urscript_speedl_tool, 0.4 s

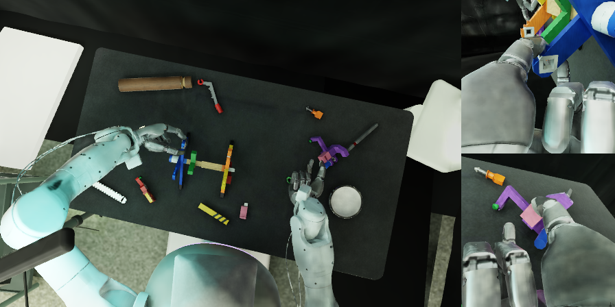R 282 1217 20, 29 5 96, 46 -88 -10, 37, tips -52 -73 200, -48 -118 200, -27 -79 96, -7 -82 91, 12 -87 82. L -156 1154 66, 80 35 -49, 12 71 69, 27, tips -51 77 194, -50 115 195, -26 78 96, -7 82 92, 11 86 82. Camera 1287, 0 100 4, 100 0 0

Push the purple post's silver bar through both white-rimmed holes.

speedl(in_tool([-0.017, 0.000, 0.006, 0.01, -0.13, 0.07]), a=5) # right
rq_move(149) # right
set_thumb([0.000, 0.000, 0.000]) # right
set_index([0.000, 0.000, 0.000]) # right
set_middle([0.000, 0.000, 0.000]) # right
set_ring([0.000, 0.000, 0.000]) # right
set_little([0.000, 0.000, 0.000]) # right
speedl(in_tool([0.000, 0.000, 0.000, 0.00, 0.00, 0.00]), a=5) # left
rq_move(255) # left
set_thumb([0.000, 0.000, 0.000]) # left
set_index([0.000, 0.000, 0.000]) # left
set_middle([0.000, 0.000, 0.000]) # left
set_ring([0.000, 0.000, 0.000]) # left
set_little([0.000, 0.000, 0.000]) # left
